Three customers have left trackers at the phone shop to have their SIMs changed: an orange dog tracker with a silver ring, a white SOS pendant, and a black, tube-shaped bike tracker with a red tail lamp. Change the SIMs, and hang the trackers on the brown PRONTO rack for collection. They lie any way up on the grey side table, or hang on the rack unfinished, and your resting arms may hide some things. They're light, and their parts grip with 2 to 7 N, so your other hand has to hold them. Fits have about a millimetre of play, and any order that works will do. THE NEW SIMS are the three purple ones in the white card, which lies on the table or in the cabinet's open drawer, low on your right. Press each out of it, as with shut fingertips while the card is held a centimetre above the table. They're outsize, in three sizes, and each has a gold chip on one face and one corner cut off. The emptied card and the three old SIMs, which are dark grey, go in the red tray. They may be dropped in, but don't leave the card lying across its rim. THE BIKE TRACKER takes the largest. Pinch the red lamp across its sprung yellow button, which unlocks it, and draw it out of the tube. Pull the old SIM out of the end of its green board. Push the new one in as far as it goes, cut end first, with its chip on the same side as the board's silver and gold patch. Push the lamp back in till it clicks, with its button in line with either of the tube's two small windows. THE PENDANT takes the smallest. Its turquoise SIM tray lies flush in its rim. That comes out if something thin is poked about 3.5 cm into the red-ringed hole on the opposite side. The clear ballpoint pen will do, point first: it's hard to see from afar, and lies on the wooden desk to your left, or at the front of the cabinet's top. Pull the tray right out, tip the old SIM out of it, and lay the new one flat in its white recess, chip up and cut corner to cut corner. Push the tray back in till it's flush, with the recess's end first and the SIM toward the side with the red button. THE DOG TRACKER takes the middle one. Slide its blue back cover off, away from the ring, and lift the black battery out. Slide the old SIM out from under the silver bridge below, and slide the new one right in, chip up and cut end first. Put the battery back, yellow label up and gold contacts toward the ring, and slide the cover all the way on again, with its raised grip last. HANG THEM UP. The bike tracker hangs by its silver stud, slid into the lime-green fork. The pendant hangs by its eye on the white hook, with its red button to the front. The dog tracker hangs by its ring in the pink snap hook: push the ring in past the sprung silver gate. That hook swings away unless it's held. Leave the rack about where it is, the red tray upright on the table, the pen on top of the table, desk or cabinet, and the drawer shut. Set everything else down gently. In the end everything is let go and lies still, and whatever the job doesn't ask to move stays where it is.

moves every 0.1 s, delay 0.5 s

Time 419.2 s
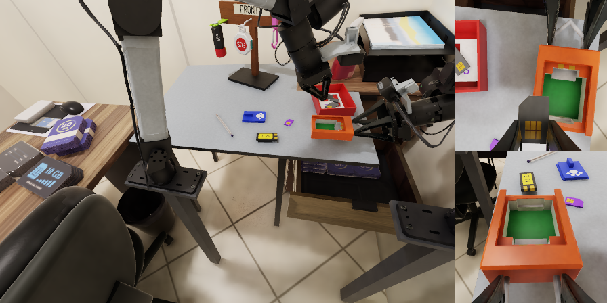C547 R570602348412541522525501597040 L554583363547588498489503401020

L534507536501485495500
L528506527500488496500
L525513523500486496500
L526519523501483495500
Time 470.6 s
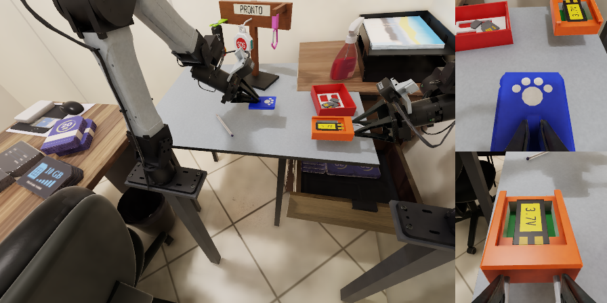C547 R571602348412542523525501597040 L514594380584551481475504403009

L509501480496496502492
L506511489496495504492
L506517496497495504492
L507522494497496505492
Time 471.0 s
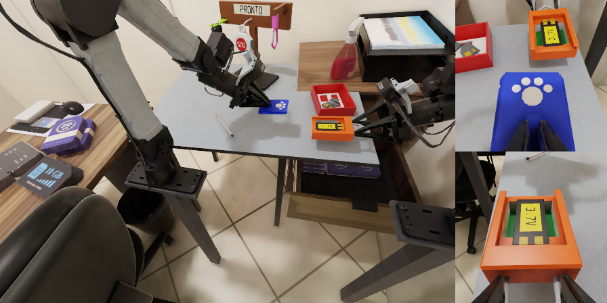C547 R571602348412542523525501597040 L520591369585548478471507405009

L504525495496496506492
L503521496497496505492
L502518498498496504492
L501515498499497504492
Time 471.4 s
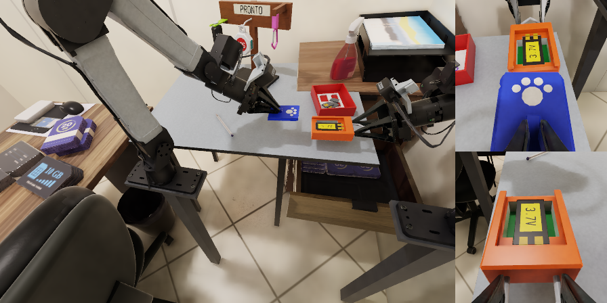C547 R571602348412542523525501597040 L525591361585547476471505405009

L500515498499497504492
L500512499499497503492
L501507502500497502492
L502503505501497501492
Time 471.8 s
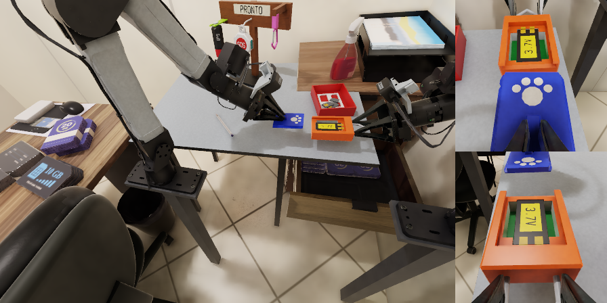C547 R571602348412542523525501597040 L528596359584548476471502404009

L501501505
L501501504
L501502504
L501502504
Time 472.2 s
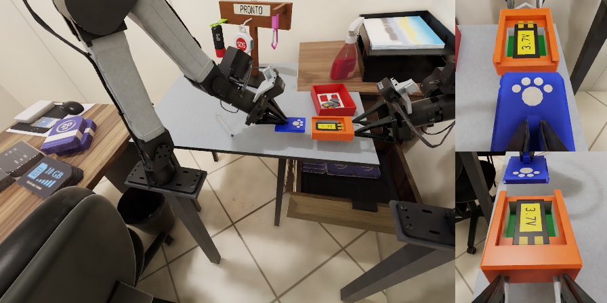C547 R571602348412542523525501597040 L529599358584549475472500404009

L501501504
L501502504
L500502503
L500502502
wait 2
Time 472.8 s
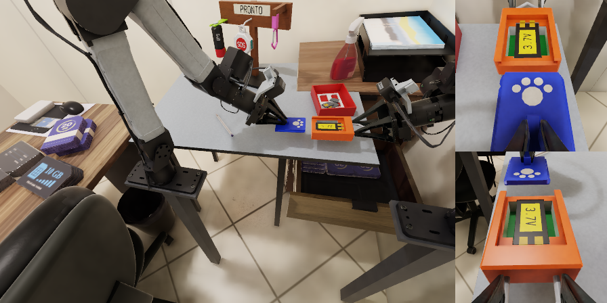C547 R571602348412542523525501597040 L529599359584549476473500404009

hold
hold
hold
L502501499
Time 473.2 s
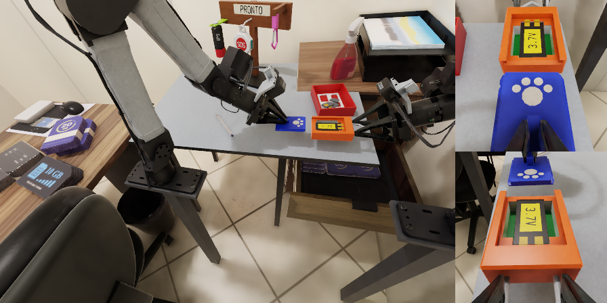C547 R571602348412542523525501597040 L530599360584550478474501403009

L505501497499501500492
L505501498
L507500499498500500492
L509498500
L509497501
L508495503
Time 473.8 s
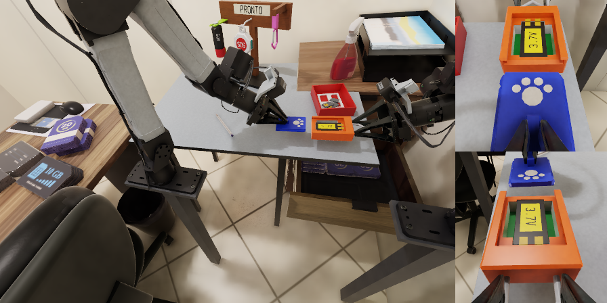C547 R571602348412542523525501597040 L530599359584550478474501403009

L506494504
L506493505
L506493505
L506493505
